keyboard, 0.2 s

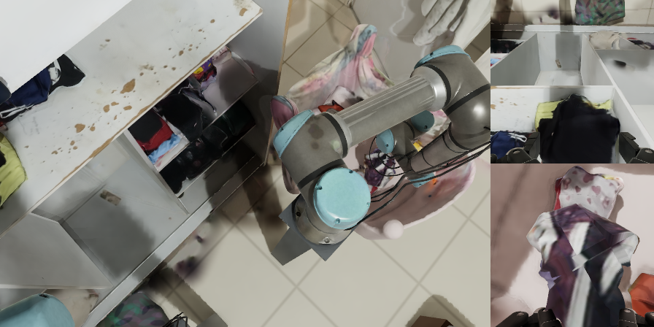R 595 1537 539, 0 100 0, -79 0 61, 55. L -471 609 43, -34 89 30, -69 -2 -72, 88. Camera 907, 0 95 30, 100 0 0

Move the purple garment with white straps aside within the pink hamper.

R> w1 x39
